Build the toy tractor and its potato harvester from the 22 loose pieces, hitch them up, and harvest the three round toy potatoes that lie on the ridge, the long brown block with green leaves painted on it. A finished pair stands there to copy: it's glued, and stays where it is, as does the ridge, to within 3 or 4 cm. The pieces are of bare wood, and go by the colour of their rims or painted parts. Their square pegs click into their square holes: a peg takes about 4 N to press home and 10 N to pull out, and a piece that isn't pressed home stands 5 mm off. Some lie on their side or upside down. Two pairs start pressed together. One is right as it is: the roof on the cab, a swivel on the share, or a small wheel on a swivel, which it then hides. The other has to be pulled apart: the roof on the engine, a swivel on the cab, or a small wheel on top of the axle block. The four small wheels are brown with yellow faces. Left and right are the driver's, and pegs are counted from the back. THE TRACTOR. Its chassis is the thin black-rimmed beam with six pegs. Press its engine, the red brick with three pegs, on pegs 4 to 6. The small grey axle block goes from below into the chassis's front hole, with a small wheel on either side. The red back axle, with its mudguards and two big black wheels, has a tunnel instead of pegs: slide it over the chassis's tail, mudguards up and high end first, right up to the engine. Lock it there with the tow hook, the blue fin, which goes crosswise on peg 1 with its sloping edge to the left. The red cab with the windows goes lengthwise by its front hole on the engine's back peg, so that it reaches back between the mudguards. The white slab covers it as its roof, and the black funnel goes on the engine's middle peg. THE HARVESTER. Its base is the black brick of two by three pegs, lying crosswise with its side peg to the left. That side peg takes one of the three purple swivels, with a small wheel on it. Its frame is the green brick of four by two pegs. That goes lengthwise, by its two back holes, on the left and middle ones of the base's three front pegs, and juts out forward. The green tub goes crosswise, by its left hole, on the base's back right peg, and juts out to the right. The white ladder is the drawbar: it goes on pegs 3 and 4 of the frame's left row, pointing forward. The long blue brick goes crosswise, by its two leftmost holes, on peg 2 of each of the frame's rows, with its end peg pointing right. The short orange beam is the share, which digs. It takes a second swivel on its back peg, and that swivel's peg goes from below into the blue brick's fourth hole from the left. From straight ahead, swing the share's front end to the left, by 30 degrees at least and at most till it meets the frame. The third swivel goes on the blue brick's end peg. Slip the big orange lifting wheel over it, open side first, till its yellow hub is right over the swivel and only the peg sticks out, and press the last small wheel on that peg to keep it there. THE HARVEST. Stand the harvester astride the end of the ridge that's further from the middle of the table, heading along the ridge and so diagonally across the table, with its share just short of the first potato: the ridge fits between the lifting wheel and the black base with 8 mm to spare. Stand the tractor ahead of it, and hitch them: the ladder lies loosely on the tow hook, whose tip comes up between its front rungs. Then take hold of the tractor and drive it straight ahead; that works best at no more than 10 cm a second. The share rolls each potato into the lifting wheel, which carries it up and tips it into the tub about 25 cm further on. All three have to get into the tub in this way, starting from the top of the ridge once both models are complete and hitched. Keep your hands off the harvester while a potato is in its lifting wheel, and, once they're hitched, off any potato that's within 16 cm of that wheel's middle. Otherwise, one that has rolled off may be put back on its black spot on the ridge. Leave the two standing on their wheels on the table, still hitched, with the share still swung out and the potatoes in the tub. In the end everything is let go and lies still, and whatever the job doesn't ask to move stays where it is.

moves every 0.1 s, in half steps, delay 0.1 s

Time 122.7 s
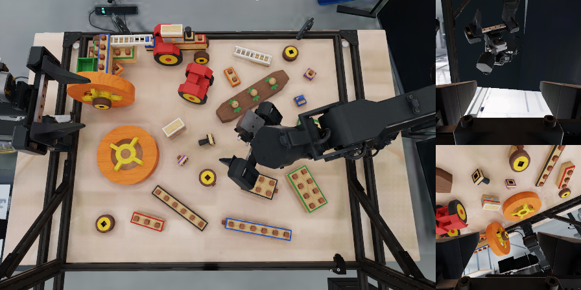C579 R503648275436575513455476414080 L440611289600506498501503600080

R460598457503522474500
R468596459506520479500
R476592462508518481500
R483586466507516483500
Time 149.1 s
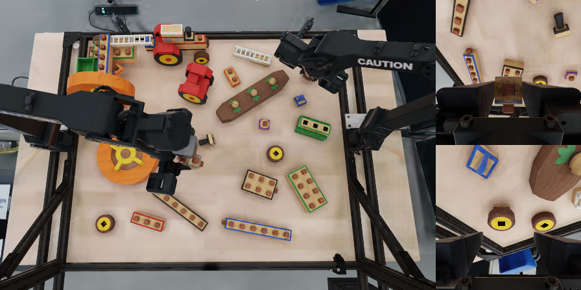C579 R567682343523588542417496556070 L482654267545587481518513598031

R447414466506500516500
R447416460505498520500
R452418450502498521500
R456418445500500521500
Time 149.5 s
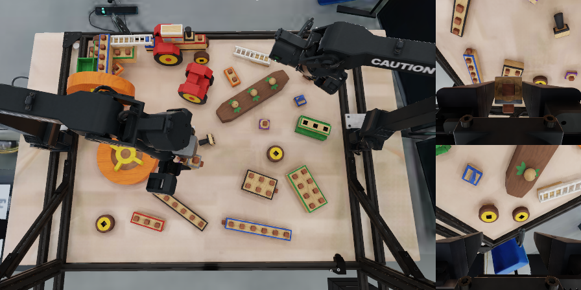C579 R556665336513588545418484555070 L482654267545587481518513598031

R464420437500500521500
R469420435500500521500
R480428440499500518500
R489436445497500518500
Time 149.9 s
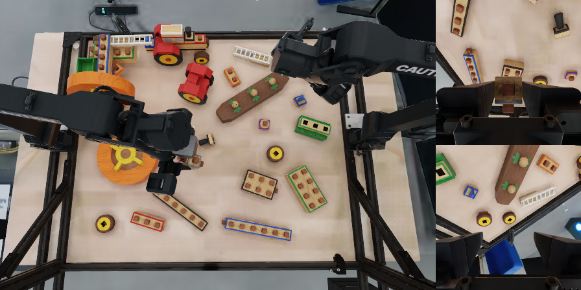C579 R549649324500589545421472554070 L482654267545587481518513598031

R495464467499500512500
R499488489
hold
hold
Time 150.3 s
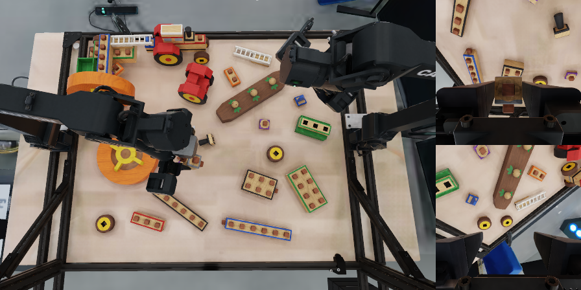C579 R548643318494589545423467555070 L482654267545587481518513598031

hold
L503504497500502500490
L509514490500510500490
L513532483498520499490
L520546475494532498490
L524560469492540498490
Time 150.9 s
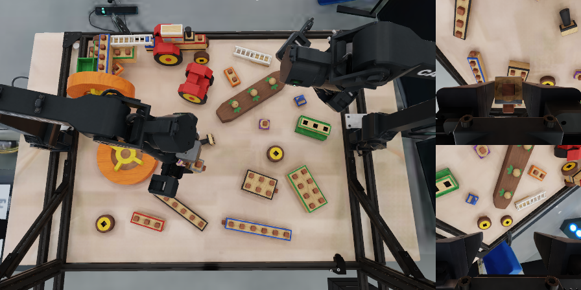C579 R548643318494589545423468555070 L484658265544586475527514595031

L523570465491546495490
L519576464488550490490
L515580463485554487490
L512578466484554483490
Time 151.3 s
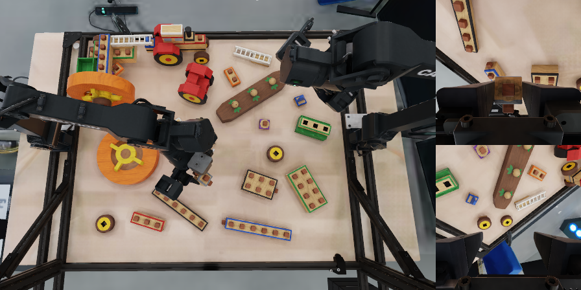C579 R548643318494589545423467555070 L488672258537582455556519581031

L506576466483554480490
L500574471482550476490
L493566475479548473490
L487558480479544473490
